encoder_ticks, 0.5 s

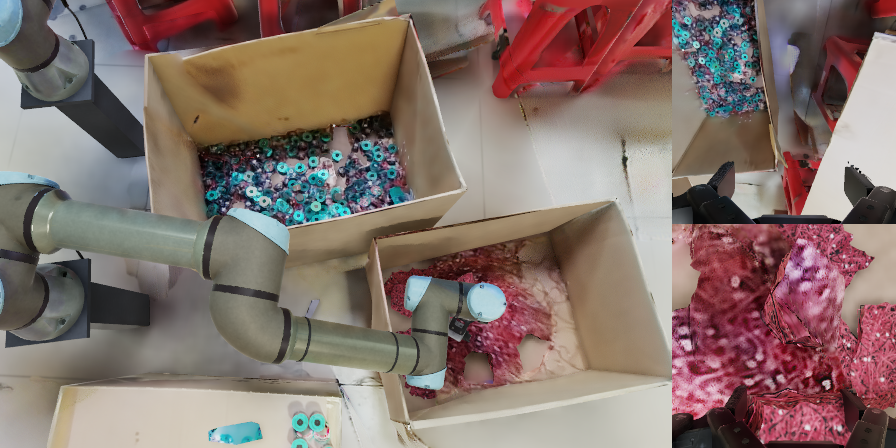R joints 74 4 21 -119 -88 -68, 898 -364 110, 6 3 -100, -80 60 -3, 77. L joints 72 -126 111 -104 -83 -14, 377 318 825, 49 -2 -87, 3 100 0, 88. Camera 571 -405 1304, 3 25 -97, 99 -12 0
2892,2092,2289,695,1052,1271,77,2867,612,3311,869,1104,1891,88

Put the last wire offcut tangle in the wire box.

2892,2092,2289,695,1052,1276,88,2867,612,3311,869,1104,1891,88
